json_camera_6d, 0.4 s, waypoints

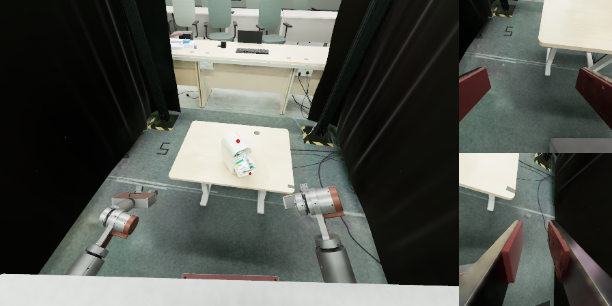R 332 183 783, 44 14 89, 88 -27 -40, 23. L -412 199 930, 1 -6 100, 100 0 -1, 84. Base. Camera 978, 0 -68 -73
{"right": {"position": [0.332, 0.183, 0.783], "rotation": [-0.184, -0.954, 0.237, 0.878, -0.268, -0.397], "gripper": 0.023}, "left": {"position": [-0.412, 0.199, 0.930], "rotation": [0.002, -0.998, -0.060, 1.000, 0.002, -0.010], "gripper": 0.084}, "base": [0.000, 0.000, 0.000]}

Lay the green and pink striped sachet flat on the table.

{"right": {"position": [0.332, 0.184, 0.783], "rotation": [-0.182, -0.954, 0.239, 0.878, -0.267, -0.398], "gripper": 0.022}, "left": {"position": [-0.411, 0.199, 0.930], "rotation": [0.003, -0.998, -0.060, 1.000, 0.004, -0.012], "gripper": 0.084}, "base": [0.020, 0.001, 0.039]}
